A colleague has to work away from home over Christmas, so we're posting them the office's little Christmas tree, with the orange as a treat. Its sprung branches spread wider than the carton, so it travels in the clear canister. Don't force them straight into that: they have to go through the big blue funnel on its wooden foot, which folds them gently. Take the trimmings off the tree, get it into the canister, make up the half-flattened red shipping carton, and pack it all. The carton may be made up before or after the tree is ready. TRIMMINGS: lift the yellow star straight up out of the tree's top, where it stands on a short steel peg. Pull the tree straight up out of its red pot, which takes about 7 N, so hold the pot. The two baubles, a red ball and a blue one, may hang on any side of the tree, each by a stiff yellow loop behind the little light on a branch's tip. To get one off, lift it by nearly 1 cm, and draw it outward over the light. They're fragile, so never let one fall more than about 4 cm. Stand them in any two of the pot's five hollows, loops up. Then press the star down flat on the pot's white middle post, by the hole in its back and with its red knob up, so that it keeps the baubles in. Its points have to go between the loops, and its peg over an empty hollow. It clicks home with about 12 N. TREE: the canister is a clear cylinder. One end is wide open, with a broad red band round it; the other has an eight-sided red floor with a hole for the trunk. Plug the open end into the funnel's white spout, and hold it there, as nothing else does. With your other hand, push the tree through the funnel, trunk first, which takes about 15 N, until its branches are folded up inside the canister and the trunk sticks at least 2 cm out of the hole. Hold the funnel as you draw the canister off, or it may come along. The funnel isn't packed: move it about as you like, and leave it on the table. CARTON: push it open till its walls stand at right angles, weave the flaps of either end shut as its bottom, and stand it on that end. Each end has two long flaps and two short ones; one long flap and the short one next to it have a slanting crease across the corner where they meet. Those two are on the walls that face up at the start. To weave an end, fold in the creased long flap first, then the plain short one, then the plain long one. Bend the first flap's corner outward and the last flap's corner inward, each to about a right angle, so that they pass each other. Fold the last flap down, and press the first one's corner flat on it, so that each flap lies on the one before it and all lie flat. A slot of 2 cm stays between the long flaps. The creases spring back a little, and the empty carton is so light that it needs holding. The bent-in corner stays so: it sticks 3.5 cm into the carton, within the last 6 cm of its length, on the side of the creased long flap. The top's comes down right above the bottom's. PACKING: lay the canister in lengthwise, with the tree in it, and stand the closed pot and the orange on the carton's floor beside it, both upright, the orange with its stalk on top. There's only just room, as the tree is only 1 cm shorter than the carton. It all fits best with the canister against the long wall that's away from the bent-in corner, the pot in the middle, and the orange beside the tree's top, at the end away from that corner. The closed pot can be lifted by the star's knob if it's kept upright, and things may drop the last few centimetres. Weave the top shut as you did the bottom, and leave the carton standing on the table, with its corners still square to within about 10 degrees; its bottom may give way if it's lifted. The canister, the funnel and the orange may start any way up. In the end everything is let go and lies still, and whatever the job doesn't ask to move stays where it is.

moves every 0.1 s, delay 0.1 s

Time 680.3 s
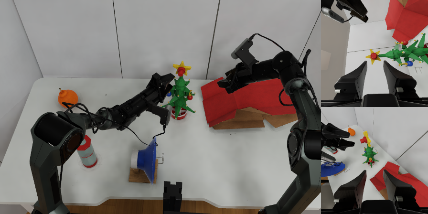C552 R554675415445570544563500578045 L511678417570505571491600502043

hold
L508499506500499500500
L515498512
L516499514500498500500
L513502514499497500500
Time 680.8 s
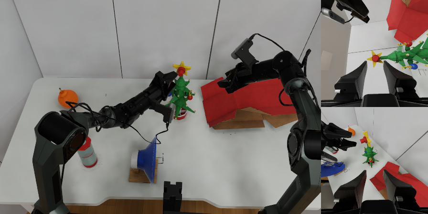C552 R554675415445570544563500578045 L514677419570503571492600504043

L510504512498497500500
L508504511498497500500
L506503509498498500500
L504503507
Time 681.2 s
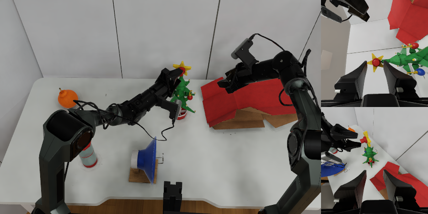C552 R554675415445570544563500578045 L519677423569502572492600504043

L504503507
L504503507
L505503507
L504503506
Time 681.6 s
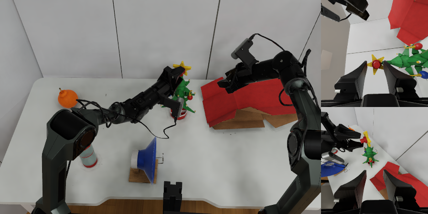C552 R554675415445570544563500578045 L520677425569502573492600505043

L502503504498499500494
L500503503498499500494
L499503502498499500488
L499503501498499500488
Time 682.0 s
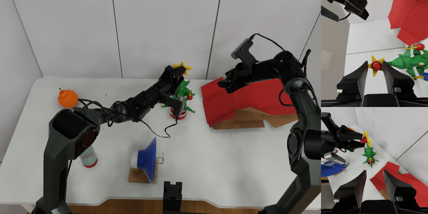C552 R554675415445570544563500578045 L521677426569502573492600505038

L499503501498499500488
L499503501498499500488
L499502501498499500488
L499503501498499500489
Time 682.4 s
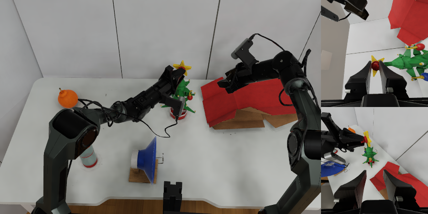C552 R554675415445570544563500578045 L521677426569502573492600505020

L499501501498499500490
L499501501498499500491
L500502501499499500494
L499502500499499500504
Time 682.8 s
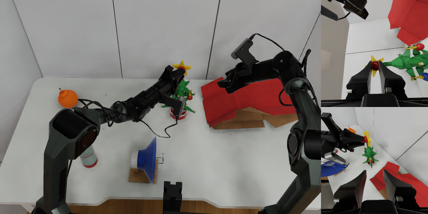C552 R554675415445570544563500578045 L521678426568503573492600504017

L499501500
hold
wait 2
R500501500 L499494500
R500501500 L499488500
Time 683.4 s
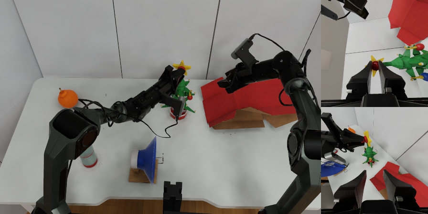C552 R554675415445570544563500578045 L521678426568503573492600504017

L499482500
L500476499
L492479505496497496500
L484482510493495493500
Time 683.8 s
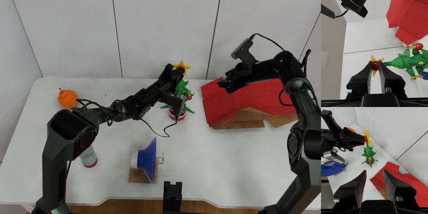C552 R554675415445570544563500578045 L521678427567507574490599500017

L475490515489492490500
L467498519485489487500
L463505520483488486500
L461513519481487487500
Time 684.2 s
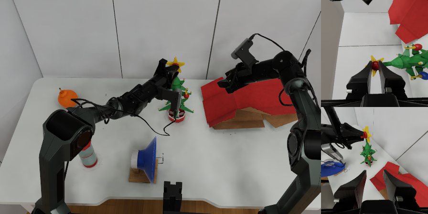C552 R554675415445570544563500578045 L515677430562511578498599488017

L461521516479487488500
L461528513478487489500
L461535510477487489500
L461541508475487490500
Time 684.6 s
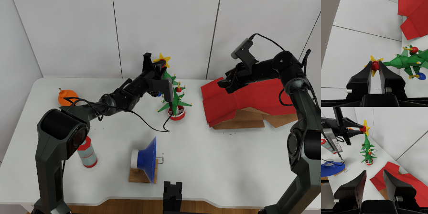C552 R554675415445570544563500578045 L505677436554514583514596475017

L462546505474487491500
L464549501473488491500
R488502508499500500495 L468551497474489493500
R475504516499500500495 L472551495475490494500
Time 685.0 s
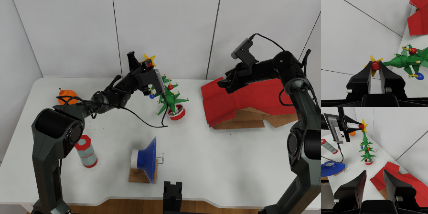C552 R554676415444571544563501578044 L491681441543522588535585461017

R469503521 L476549493477492497500
R466502522 L477549491478493497500
R465501521 L477548490479493498500
R466500520502501498500 L478546490480493499500
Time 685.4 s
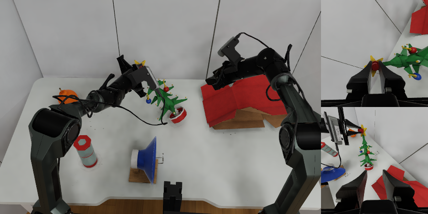C552 R543678421444571542562503578041 L483688443536533587550572452017

R464500518503501499500 L478544491481493499500
R463499517503501499500 L477543491481493499500
R463499515503501499500 L477540491482494499500
R477497511503501499500 L473542491481492497500
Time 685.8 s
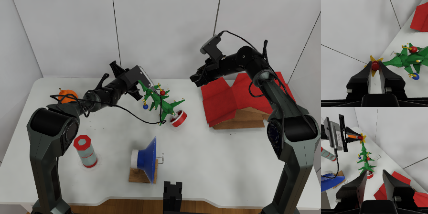C552 R530681426444571542562503578041 L476695442531544584560560447017

R490496507503501499500 L469543491480489496500
R499494505503500499500 L467542491479488495500
R502493505503500499500 L466540491479487495500
R503494504503501499500 L466538492480486494500
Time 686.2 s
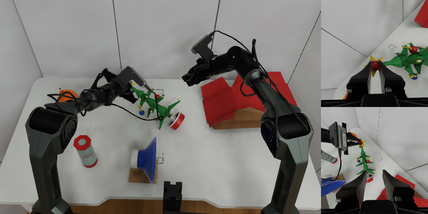C552 R525681427444571542563504578041 L468705440525557578571544445017

R502494503503500499500 L466534493481486493500
R502495503 L467530495483485493500
R503495503 L467526497484485493500
R503495503 L467524498485483492500
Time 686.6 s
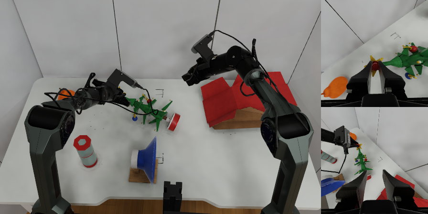C552 R525681427444571542563503578041 L459715438519570569582528450017

R502495503 L465524499485484493500
R502495503 L462528498484482492500
R502495503 L460530497483482492500
R502495503 L470524496487487495500
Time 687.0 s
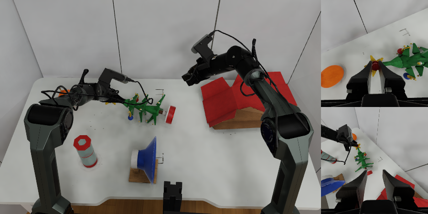C552 R525681427444571542563503578041 L451721438514578561592513462017

R502495503 L475525496489490496500
R502495503 L479526496491492497500
R502495502 L480526496492494498500
R501496502 L483526496494496500500
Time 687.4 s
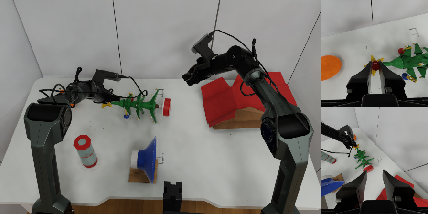C552 R525681427444571543563502578041 L444727438513583554597501476017

R501496501 L486526496495498501500
R501496501 L488525496496499502500
R501497501 L489522495497500503500
R501497501 L490522495497501503500
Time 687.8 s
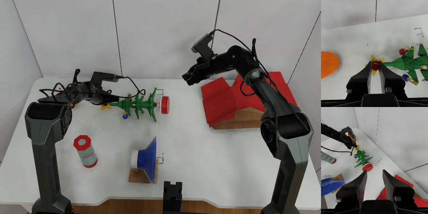C552 R525681427444571543563502578041 L443730438512584552598498480017

R501497501 L491524495497501503500
R500497501 L491526495497501503500
R500497501 L491527494496501503500
R500497501 L492527493496502503500
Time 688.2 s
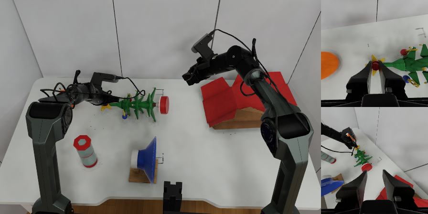C552 R525681427444571543563502578041 L442731439512584553598499480017

R501497501 L492525492496502503500
R501497500 L493523491496502503500
R500497500 L493522491496502503500
R500497500 L493521490496502503500
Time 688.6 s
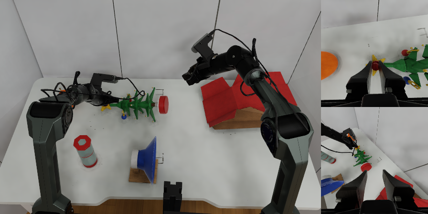C552 R525681428444571543563502578041 L442732440512584554598498481018

R501497500 L493521490495502503500
R501497500 L493521490495503503500
R500497500 L493521490495502503500
R500497500 L493521490495503504500
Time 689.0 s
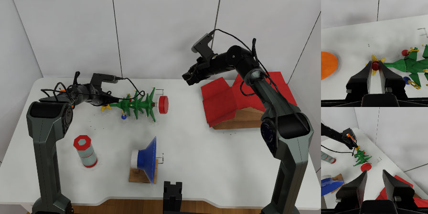C552 R525681428444571543563502578041 L442733440512583554598498481018

R500497500 L494521490495502503500
R501497500 L494521490495502503500
R501498500 L494520490495503503500
R501497500 L494520490495503503500
R500498500 L494521490495503504500
R500500500 L500500500500500500500
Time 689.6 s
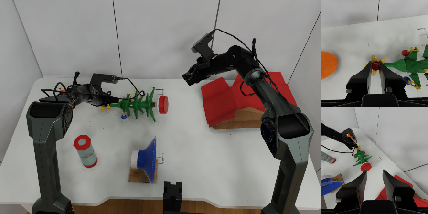C552 R525681428445571543563502578041 L442733440512583554598498481018

hold
L499503499
L497504499
L497504499
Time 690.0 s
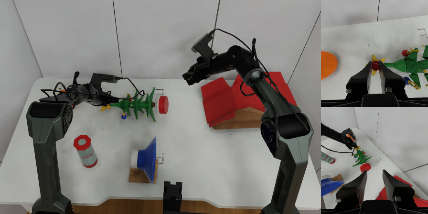C552 R526680428445571544563501578041 L442733440512583554598498482018

R511498496499499500500 L496496499500502504490
R522496494498497500500 L495489499501503507490
R530493491498496500500 L496482498502503509490
R531491488498494500500 L495478498502504510490
R529490485499493501500 L496477498501504510490
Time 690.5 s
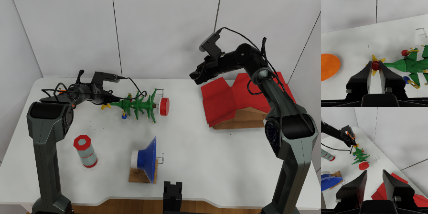C552 R533679427444571543561500579041 L443729440509583555598503479018

R527490483499493501500 L495476498501503509490
R516493487499495501500 L497475499501502508490
R506497491498497501500 L500475499502502508490
R500500494498498501500 L503475500502503508490
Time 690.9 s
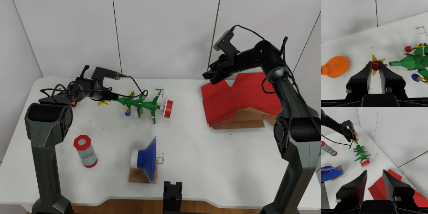C552 R542676425443571541557499582041 L441723440503583556596513475018

R497500494498498502500 L505473503502504508490
R497500495 L507473507502506507490
R497500495 L507474510503507507490
R497500495 L508476512503508508490
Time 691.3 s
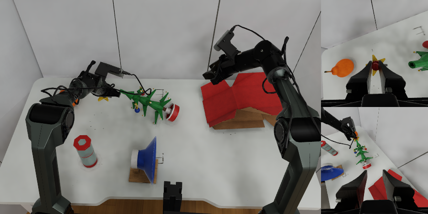C552 R542676424442571540556499583041 L443717441500582557594520471018

R498501495 L509478513503508509490
R498501495 L510481513503508510490
R498500495 L510484512502508510490
R498500496 L510486512502508510490
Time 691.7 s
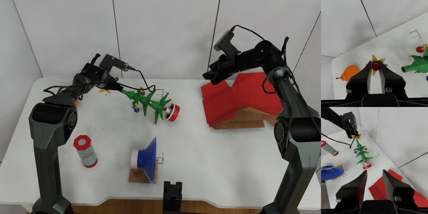C552 R542676424442571540556500583041 L447710446498580560589528464018

R498500496 L511486512502508510490
R498500496 L512486512503508510490
R498500496 L512486512503508510490
R498500496 L512486512503508509490
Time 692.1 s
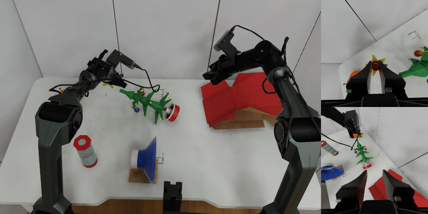C552 R542676424442571540556500583041 L451706449497579562583536458018

R498500497 L513487512504508509490
R499500498 L513487511504509509490
L514486511504509509490
L514486510504509509490
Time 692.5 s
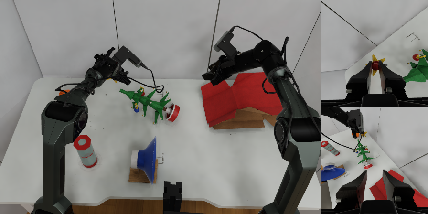C552 R541676423441571538555501583041 L456703454496575566575546452018

L514485510504508509490
L514485509504508509490
L515485509504508508490
L509489505503506506490
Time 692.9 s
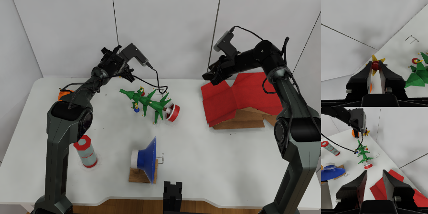C552 R541676423441571538555501583041 L461699457497573569567552447018

L508489504503505505490
L508490504503505505490
L509489505503505505490
L506491504502504505490
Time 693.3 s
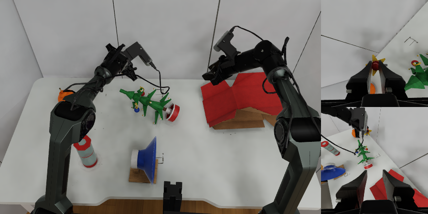C552 R541676423441571538555501583041 L465696459499570571560557445018

L505493503502503504490
L504493502502503504490
L505493502503503504490
L506491503503504504490
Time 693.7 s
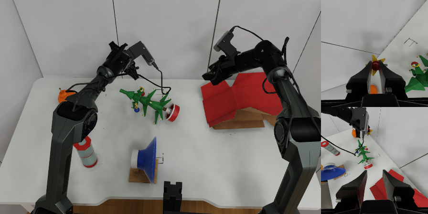C552 R541676423441571538555501583041 L468695460499569572557559443017

L507491503503504504490
L505492503503503503490
L502494502502502502490
L500495502
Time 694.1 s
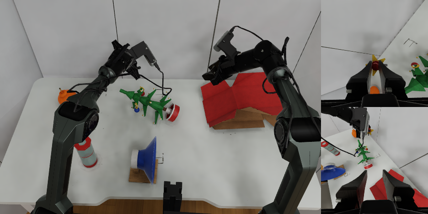C552 R541676423441571538555501583041 L470694460500568573553562442017

L500495502
L500494502
L500494502
L500494501
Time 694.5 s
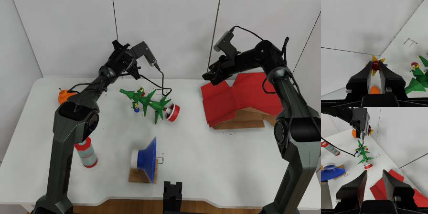C552 R541676423441571538555501583041 L470694460500568573552563442017

L499495501
L499495501
L499495501
L499495501
L500495501
L500495501
L499496501
L499496501
L500496501
L500495501
L488503495499496496490
L476511489496492492490
L473512488495491490490
L468513487495488488490
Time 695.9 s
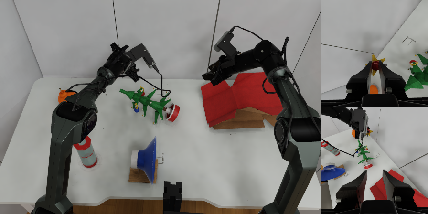C552 R541676423441571538555501583041 L467697458500570571556559442017

L468513485495487487490
L472512485496488488490
L472513484496488488490
L470515482496488487490
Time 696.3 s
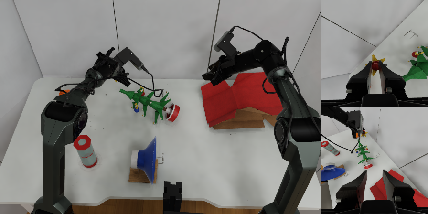C552 R541676423441571538555501583041 L457702454499575566568549446017

L472513484496488488490
L472514483497488488490
L470515481497486488490
L473514482497487488490
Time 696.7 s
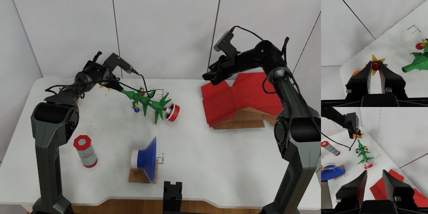C552 R541676423441571538555501583041 L447709447499579561580537453017

L472515482497486488490
L471515481497486488490
L473514481498487489490
L472515480498486490490
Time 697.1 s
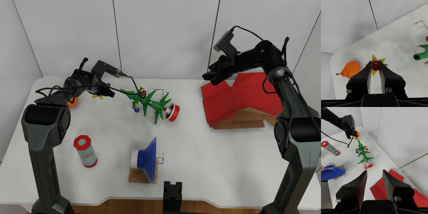C552 R541676423441571538555501583041 L438715440500582557590525464017

L472516479498485490490
L474514481498485490490
L473515480498485490490
L472516479498484490490
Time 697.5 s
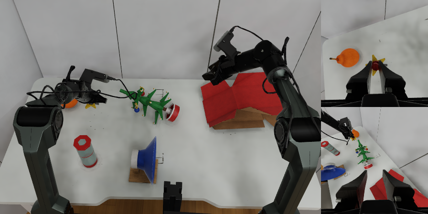C552 R541676423441571538555501583041 L429722433500585553596514477017

L474515480499485492490
L477517481499487493490
L480517484499488494490
L483516487500490495490
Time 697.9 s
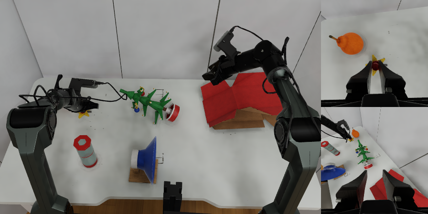C552 R541676423441571538555501583041 L421728426499587550600506493017

L489516492500493497490
L494516495500496498490
L497517497
L498512497
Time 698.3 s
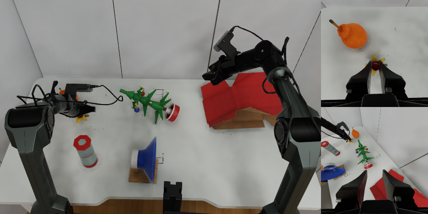C552 R541676423441571538555501583041 L418732424498587550600502499017

L498511497
L498510497
L498511498
L498512497
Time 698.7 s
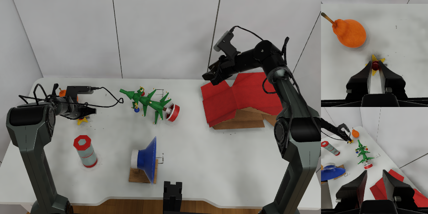C552 R541676423441571538555501583041 L418735424499586550600502500017

L498512497
L498510497
L498507497
L498505497
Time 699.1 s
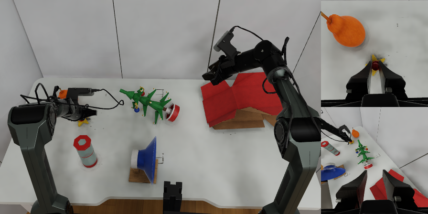C552 R541676423441571538555501583041 L418738424499586550600501500017

L498505496
L498505496
L498505496
L498505496
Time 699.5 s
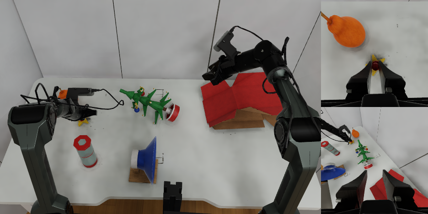C552 R541676423441571538555501583041 L418738424499586551600502500017

L498505496
L498505496
L498505496
L498504496
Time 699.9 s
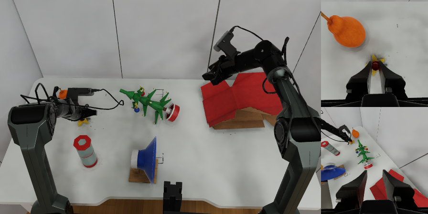C552 R541676423441571538555501583041 L418738424499586551600502500017

L499504496
L499504496
L499504496
L499504496
L499504496
L499504496499500500520
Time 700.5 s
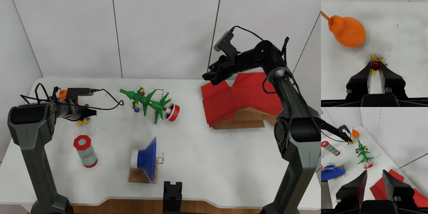C552 R541676423441571538555502583041 L418738424499586551600502500017

L500504496498500500520
L500492493499500500513
L501476492
L508467493501497497500
